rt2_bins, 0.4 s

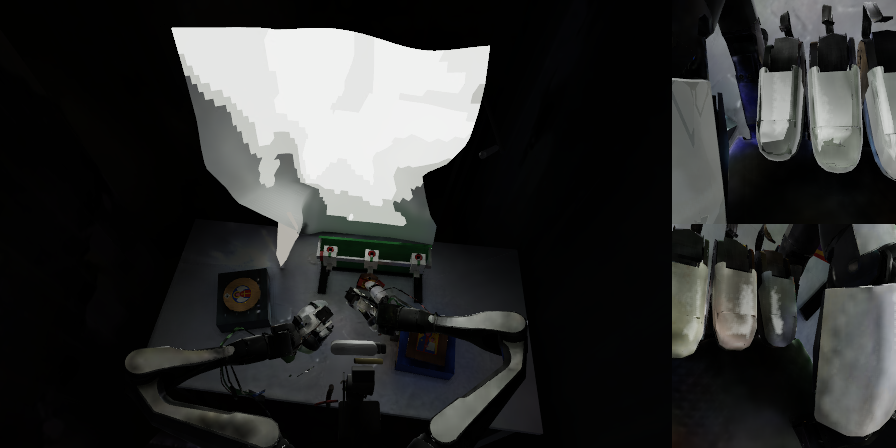R 460 -76 128, 98 -15 -10, 12 8 99, 0, tips 44 85 65, 46 59 70, 26 76 7, 41 75 -7, 54 72 -21. L 375 66 192, 100 -6 -8, -8 -7 -99, 0, tips 46 -83 63, 44 -57 65, 25 -71 7, 30 -78 -17, 50 -69 -22. Camera -93 22 1288, 56 0 -83, -2 -100 -2

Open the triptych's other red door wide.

0 130 140 128 127 128 126 255 128 128 128 128 128 128 128 128 128 128 128 128 128 128 128 128 128 128 128 128 128 255 128 128 128 128 128 128 128 128 128 128 128 128 128 128 128
